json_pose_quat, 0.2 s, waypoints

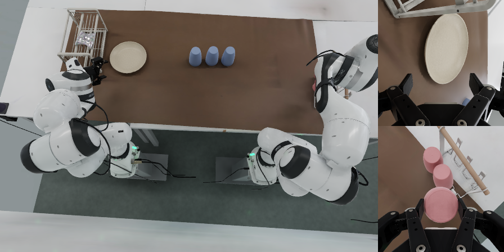R 344 -645 279, 26 -25 -93, -67 -74 1, 60. L 407 500 125, 67 -35 -65, 58 -29 76, 87. Camera -222 12 1168, 30 1 -95, 5 -100 0
{"right": {"position": [0.344, -0.645, 0.279], "rotation": [0.070, 0.917, -0.355, 0.169], "gripper": 0.060}, "left": {"position": [0.407, 0.500, 0.125], "rotation": [0.356, 0.775, 0.476, 0.216], "gripper": 0.087}}

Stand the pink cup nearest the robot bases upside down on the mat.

{"right": {"position": [0.349, -0.605, 0.276], "rotation": [0.069, 0.913, -0.364, 0.171], "gripper": 0.020}, "left": {"rotation": [0.356, 0.775, 0.475, 0.216], "gripper": 0.088}}
